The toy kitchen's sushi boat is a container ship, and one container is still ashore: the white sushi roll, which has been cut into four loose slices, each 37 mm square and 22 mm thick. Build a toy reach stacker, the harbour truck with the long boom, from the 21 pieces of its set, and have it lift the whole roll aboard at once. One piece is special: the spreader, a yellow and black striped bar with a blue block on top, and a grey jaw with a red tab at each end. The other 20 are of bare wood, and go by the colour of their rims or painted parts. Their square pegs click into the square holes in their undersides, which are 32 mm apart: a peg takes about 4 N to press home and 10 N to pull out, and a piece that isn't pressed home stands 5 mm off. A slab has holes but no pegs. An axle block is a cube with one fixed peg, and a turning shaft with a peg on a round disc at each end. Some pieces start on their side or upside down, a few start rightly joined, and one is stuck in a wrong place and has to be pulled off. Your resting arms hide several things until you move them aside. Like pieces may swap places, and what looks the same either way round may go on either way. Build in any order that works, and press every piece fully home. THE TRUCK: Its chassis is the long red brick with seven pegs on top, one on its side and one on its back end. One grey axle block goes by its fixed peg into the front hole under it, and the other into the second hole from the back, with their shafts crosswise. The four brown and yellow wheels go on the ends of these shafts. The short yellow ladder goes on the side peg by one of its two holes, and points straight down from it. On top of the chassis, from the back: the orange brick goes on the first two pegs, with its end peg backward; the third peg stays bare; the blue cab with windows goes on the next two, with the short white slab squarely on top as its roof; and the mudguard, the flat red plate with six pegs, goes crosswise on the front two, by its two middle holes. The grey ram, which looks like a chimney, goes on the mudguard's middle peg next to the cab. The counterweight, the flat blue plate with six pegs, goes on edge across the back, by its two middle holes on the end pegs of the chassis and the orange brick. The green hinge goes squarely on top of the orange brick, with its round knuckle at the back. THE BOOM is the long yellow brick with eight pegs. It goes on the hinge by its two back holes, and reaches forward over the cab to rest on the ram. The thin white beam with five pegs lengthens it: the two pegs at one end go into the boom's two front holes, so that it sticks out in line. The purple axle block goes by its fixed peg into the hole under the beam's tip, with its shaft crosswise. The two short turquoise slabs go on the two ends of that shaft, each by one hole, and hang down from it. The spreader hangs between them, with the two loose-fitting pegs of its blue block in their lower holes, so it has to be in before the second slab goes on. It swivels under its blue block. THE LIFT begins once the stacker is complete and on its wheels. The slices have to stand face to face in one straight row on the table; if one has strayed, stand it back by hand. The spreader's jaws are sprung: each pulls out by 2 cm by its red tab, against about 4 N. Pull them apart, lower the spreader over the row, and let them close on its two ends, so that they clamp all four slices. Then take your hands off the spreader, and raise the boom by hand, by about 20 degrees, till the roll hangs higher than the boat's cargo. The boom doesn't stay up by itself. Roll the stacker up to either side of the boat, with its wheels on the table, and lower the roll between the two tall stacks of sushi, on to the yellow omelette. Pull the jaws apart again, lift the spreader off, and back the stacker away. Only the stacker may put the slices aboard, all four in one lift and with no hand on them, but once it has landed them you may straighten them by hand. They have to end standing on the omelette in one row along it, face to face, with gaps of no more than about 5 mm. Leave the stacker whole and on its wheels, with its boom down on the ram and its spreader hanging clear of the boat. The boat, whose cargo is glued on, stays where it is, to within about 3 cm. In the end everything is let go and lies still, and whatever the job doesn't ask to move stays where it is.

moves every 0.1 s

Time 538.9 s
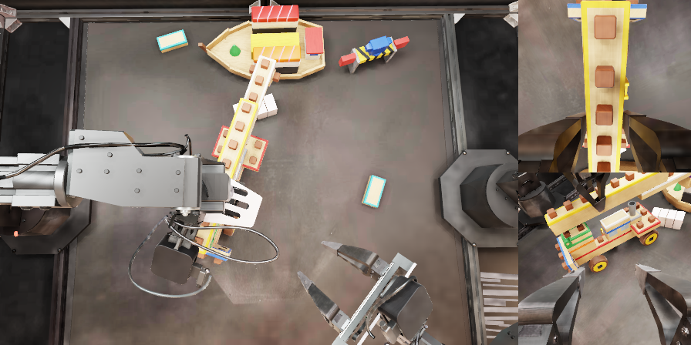C582 R521624233427541555565516574050 L487636259500600500595500469031

R467501484510498492500 L500500502
R464501484506500491500 L499500502
R464502485504501491500 L499500502
R475502490503502494500 L500499502
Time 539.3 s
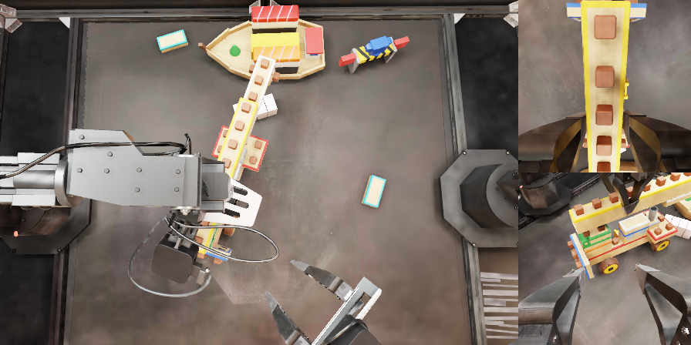C582 R510623227430544557565505576050 L487636259500600500595500469031

R479507494501503495500 L500499502
R480510496499503494500
R480511498499504494500
R483509499499503495500
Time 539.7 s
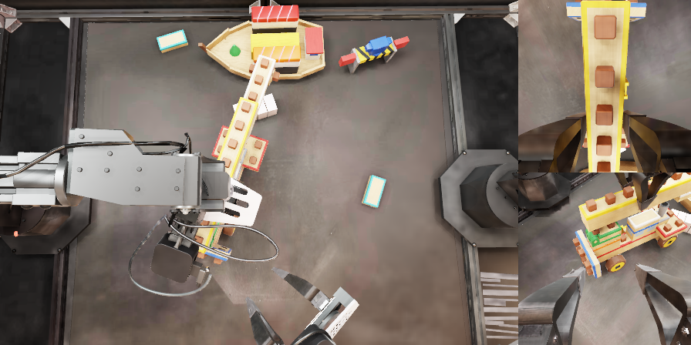C582 R503626224435549558567502574050 L487636259500600500595500469031

R488506500500502497500
R492507502
R494508504
R495509504
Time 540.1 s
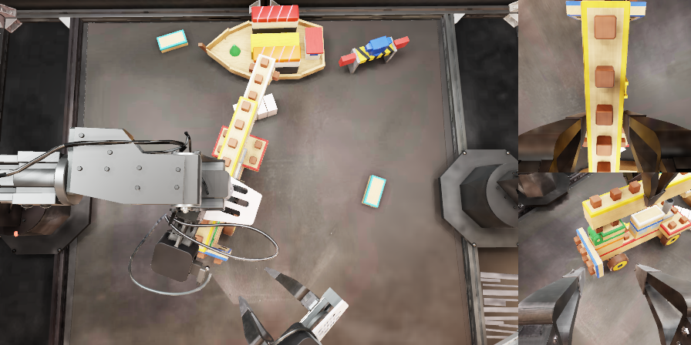C582 R501628224436551558568501573050 L487636259500600500595500469031

R496509505
R496509505
R496511506
R497509505
